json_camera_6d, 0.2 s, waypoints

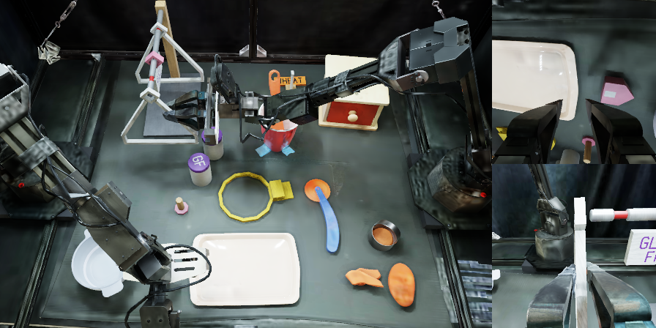R -161 -110 804, -100 0 -3, -1 -85 52, 9. L -120 202 764, 20 37 91, -98 12 16, 28. Camera 812, 0 -52 -85
{"right": {"position": [-0.161, -0.110, 0.804], "rotation": [0.028, -0.521, -0.853, -0.011, -0.853, 0.521], "gripper": 0.009}, "left": {"position": [-0.120, 0.202, 0.764], "rotation": [0.050, 0.923, -0.381, -0.979, 0.120, 0.162], "gripper": 0.028}}

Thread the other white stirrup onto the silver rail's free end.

{"right": {"position": [-0.161, -0.114, 0.806], "rotation": [0.033, -0.528, -0.848, -0.011, -0.849, 0.528], "gripper": 0.000}, "left": {"position": [-0.120, 0.202, 0.764], "rotation": [0.050, 0.923, -0.382, -0.979, 0.120, 0.163], "gripper": 0.028}}
